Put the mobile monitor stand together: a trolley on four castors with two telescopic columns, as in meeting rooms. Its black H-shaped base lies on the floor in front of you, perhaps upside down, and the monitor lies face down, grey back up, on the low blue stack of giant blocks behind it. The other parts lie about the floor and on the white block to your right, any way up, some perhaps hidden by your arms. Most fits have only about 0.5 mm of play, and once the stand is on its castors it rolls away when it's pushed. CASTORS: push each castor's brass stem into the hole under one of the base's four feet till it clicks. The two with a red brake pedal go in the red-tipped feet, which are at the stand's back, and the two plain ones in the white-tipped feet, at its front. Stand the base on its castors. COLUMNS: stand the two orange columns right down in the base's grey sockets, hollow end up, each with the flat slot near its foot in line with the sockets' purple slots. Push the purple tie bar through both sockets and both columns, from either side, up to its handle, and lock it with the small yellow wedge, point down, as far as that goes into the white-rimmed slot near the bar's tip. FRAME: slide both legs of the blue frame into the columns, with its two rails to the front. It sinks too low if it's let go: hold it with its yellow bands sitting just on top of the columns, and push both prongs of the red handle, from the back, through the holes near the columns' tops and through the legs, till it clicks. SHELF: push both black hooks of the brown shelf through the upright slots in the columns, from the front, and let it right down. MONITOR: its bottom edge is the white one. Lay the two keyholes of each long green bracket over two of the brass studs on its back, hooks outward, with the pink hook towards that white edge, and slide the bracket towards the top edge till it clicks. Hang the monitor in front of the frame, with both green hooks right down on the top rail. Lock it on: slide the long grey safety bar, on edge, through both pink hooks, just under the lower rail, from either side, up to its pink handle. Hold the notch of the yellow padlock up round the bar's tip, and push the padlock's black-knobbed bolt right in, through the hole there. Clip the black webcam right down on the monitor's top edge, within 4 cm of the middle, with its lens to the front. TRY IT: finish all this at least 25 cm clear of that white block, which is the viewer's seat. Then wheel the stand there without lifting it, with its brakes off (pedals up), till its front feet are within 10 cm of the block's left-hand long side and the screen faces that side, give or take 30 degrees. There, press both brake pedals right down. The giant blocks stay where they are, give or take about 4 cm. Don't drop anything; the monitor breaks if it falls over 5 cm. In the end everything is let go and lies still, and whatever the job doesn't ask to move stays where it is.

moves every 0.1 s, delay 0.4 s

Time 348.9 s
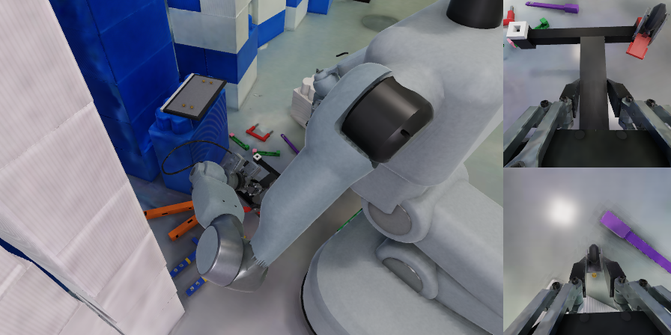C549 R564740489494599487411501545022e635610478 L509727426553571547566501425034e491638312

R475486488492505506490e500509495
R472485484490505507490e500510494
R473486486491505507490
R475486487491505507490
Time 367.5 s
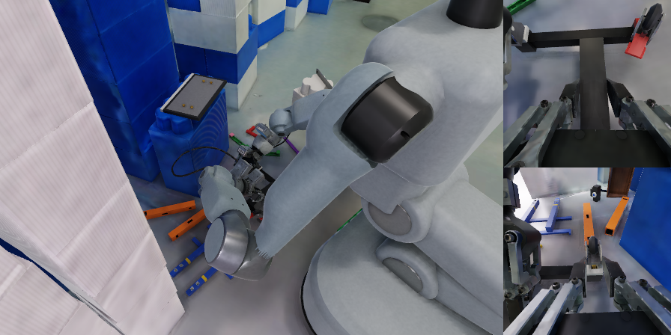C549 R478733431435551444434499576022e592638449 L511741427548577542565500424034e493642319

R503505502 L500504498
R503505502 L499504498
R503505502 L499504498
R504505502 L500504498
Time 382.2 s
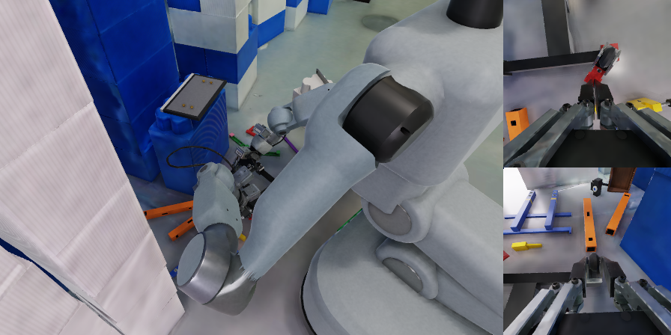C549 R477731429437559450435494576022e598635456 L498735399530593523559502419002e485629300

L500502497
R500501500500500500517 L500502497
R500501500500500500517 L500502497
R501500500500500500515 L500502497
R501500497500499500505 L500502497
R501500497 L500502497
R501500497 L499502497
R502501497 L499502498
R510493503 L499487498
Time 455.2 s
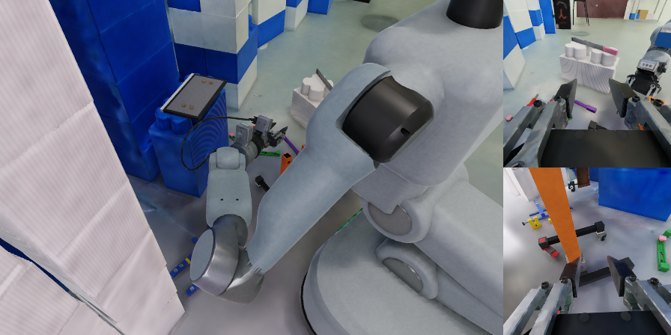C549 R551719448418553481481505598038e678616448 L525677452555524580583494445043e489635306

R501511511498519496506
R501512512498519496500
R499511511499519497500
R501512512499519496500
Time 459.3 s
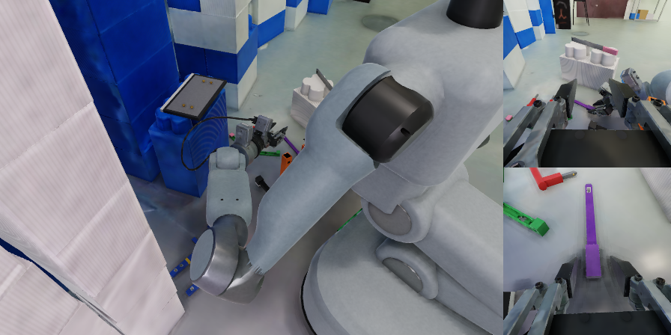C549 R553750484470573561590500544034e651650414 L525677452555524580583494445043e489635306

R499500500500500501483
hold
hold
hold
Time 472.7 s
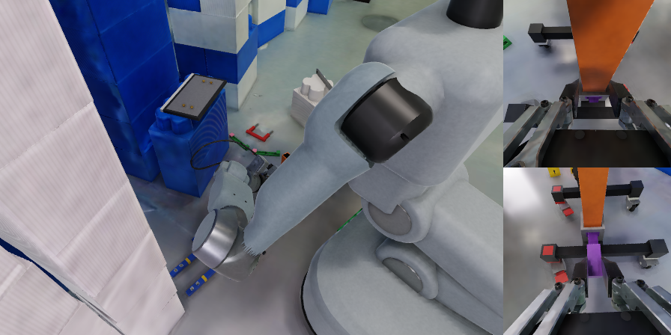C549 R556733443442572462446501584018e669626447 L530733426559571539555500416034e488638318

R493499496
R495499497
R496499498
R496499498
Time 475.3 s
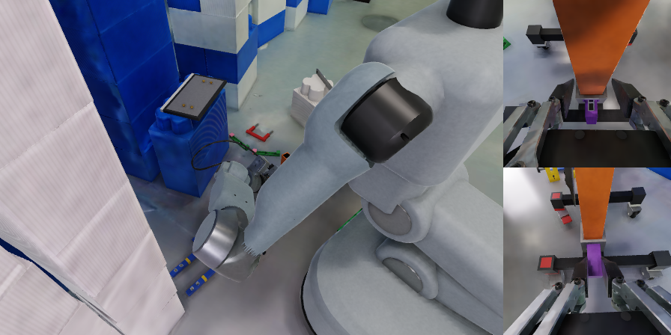C549 R552733440441571461446501584018e667628447 L530732425560570539555500417051e487636316

L482497476501511514500
L485499477501512515500
L485499478501512515500
L485499480501511514500
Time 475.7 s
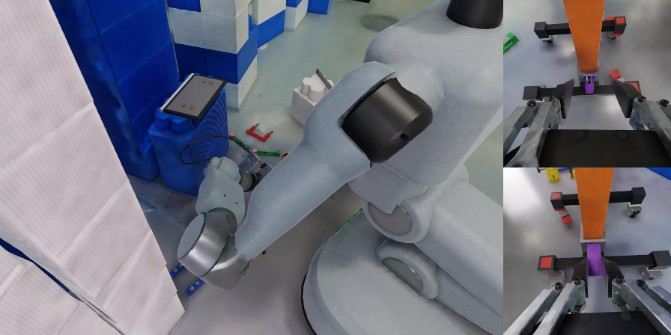C549 R552733440441571461446501584018e667628447 L520726417554576535549506413051e482630310

L485500480501511515500
L486501480501512515500
L488500481501512514500
L487501482501512515488
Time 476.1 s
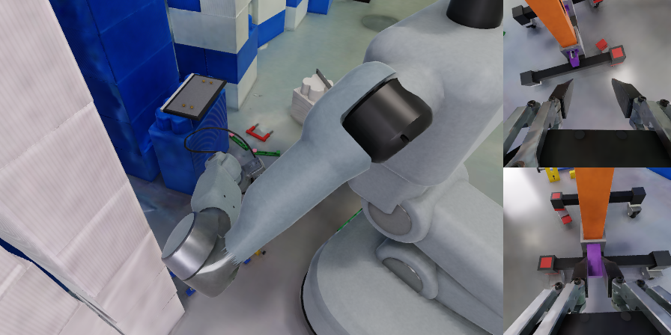C549 R552733440441571461446501584018e667628447 L513727408542586528531515406051e477624306

L488502482502512515488
L490503483501512514492
L490504482500511514500
L491504484501511514500
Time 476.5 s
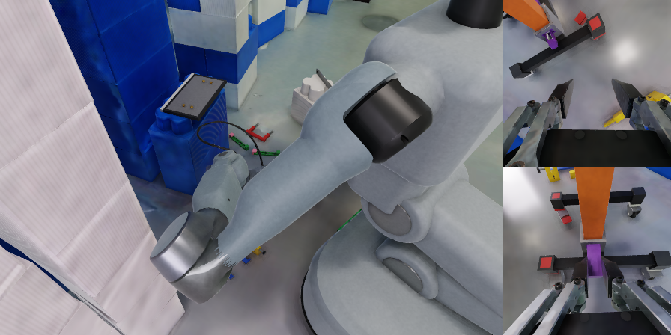C549 R552733440441571461446501584018e667628447 L507728399526594523510521403048e475619302

L491505484501512515500
L494507484500512515500
L495507485500512514500
L495508486501511514500
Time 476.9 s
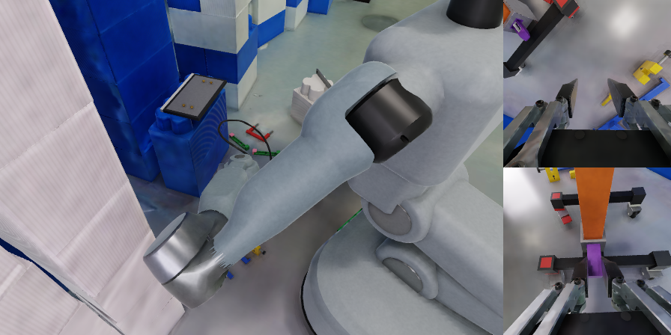C549 R552733440441571461446501584018e667628447 L501729393509597522488523403040e474616300

L494509486500511514500
L496510487500512514500
L497510491501511514500
L501508492500506507500
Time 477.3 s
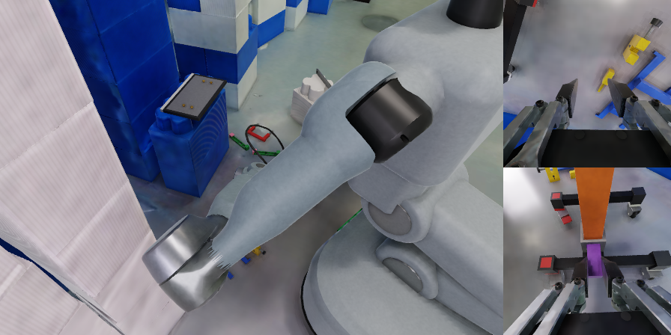C549 R552733440441571461446501584018e667628447 L497732389490597524466520408040e474615299

L501508493499506506500
L495507496500507510500
L499509494500507509500e508509499
L500506495500504504500e506506497
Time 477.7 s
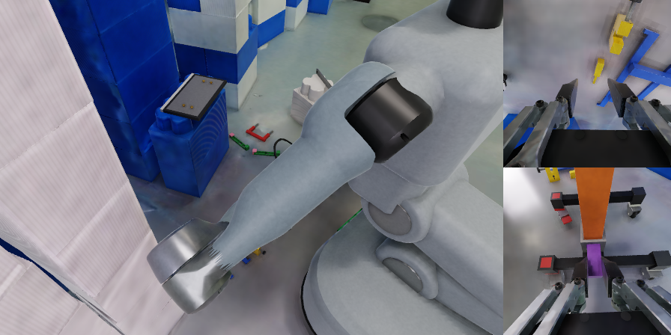C549 R552733440441571461446501584018e667628447 L496736384478594527451513414040e476617298

L499506496499503505500
L496505500500505508500
L500509497500506507500
L499508495500505507500
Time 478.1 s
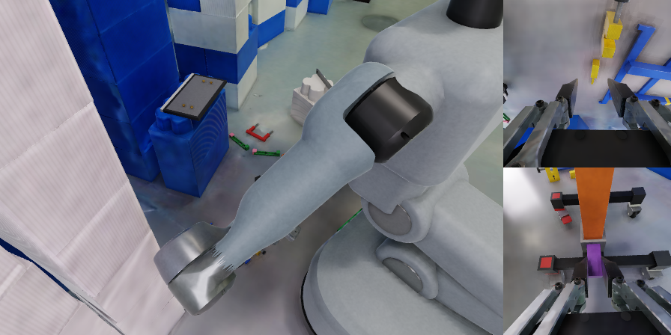C549 R552733440441571461446501584018e667628447 L495738383470591530442508419040e477619299

L499505497500502504500
L501503498
hold
hold
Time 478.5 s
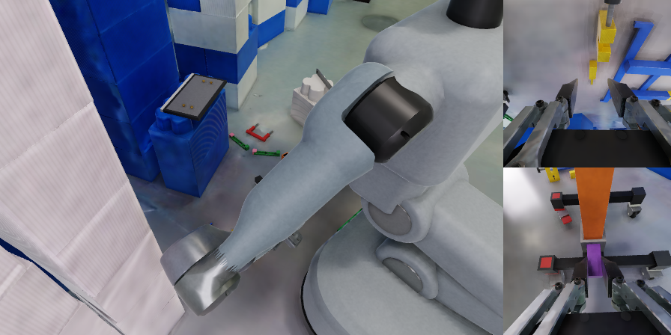C549 R552733440441571461446501584018e667628447 L493740383463587533436502424040e479622299

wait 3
L496508504
L493514507
L492512507
L492510506
L493509505
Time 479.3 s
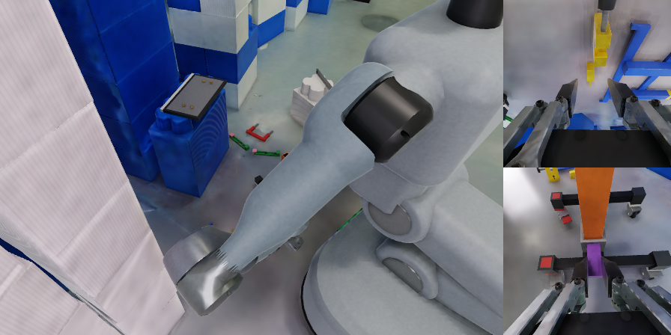C549 R552733440441571461446501584018e667628447 L494742383463587533435502424040e480623300

L493508504
L495505504
L496504504
L495505504
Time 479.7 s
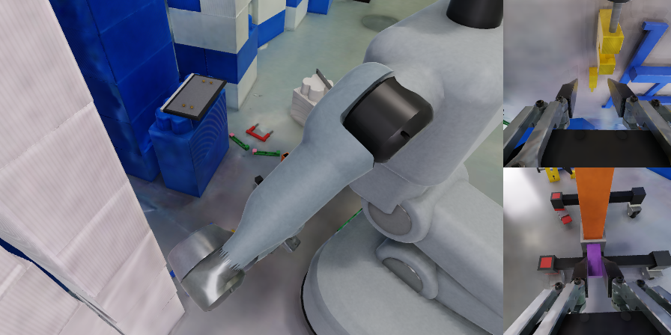C549 R552733440441571461446501584018e667628447 L492747385463587533435501424040e480625302

L495506504
L495506504
L496504503
L496501502500500501460
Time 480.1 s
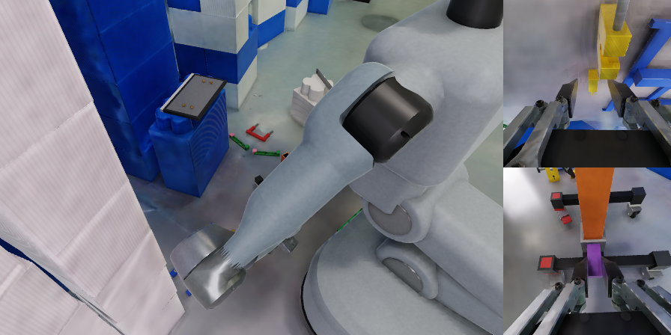C549 R552733440441571461446501584018e667628447 L490749386463587533435501424040e481626303

L498500501500500500460
L499500501500500500471
L499499501500500500489
L499499501500500500489
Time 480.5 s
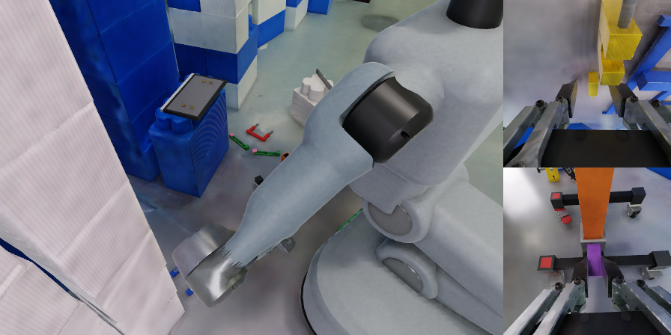C549 R552733440441571461446501584018e667628447 L489751387462586533435501424029e481627304

L498499501500500500489
hold
hold
hold
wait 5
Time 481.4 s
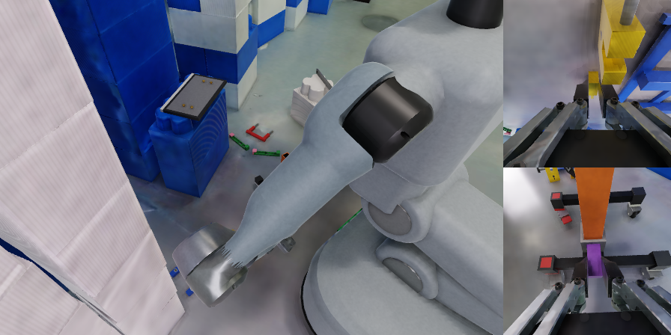C549 R552733440441571461446501584018e667628447 L489751387463587533435501424012e481627304

hold
L501486500
L501472501500500499490
L505472506500497494490
L509477511500494489490
L510482514500492487490
L509485516500491485490
L509487516500490484490
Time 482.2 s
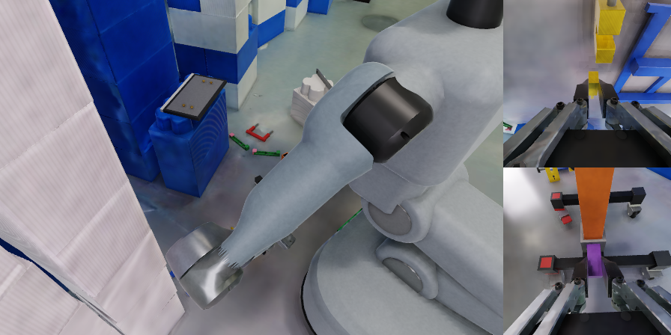C549 R552733440441571461446501584018e667628447 L490744387465588531437503422012e479624302

L507486516500490485490
L508487515500490486490
L508487515500490485490
L508488514500491485490
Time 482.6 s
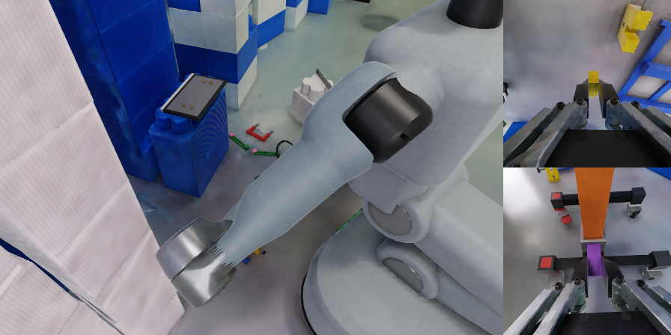C549 R552733440441571461446501584018e667628447 L495738391482595526450514414012e476621302

L505489514500490486490
L506489513499490485490
L506489513499490485490
L506489514500490485490
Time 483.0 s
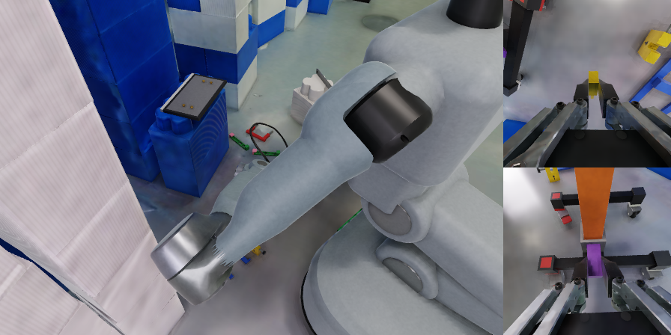C549 R552733440441571461446501584018e667628447 L501733397502597524467523408012e475619303

L508490513500490485490
L507490513499490485490
L508490513499490485490
L508491513499490485490
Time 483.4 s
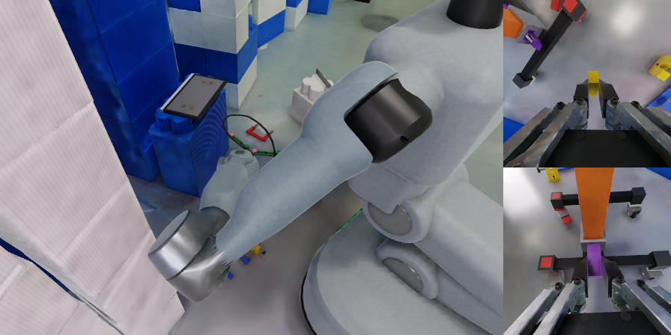C549 R552733440441571461446501584018e667628447 L505728401521595524487527405012e475619303

L509491512499490484490
L509491512499490484490
L508492511498490485490
L509492511498490485490
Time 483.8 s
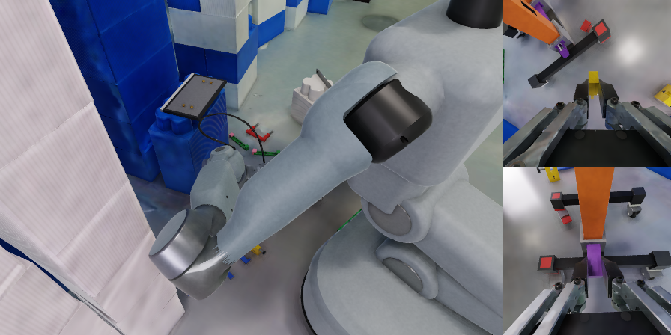C549 R552733440441571461446501584018e667628447 L510723407539588527507527404012e475620305

L510492511499490484490
L510493510499491484490
L510493510498491484490
L510492511498490484490
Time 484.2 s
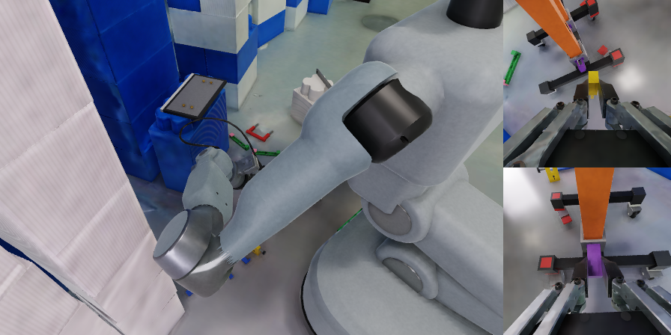C549 R552733440441571461446501584018e667628447 L514718412554578533527521406012e476623306

L510492511499490484490e512513500
L510496509499491485490e513514501
L509499508499492488490
L505501504498495493490
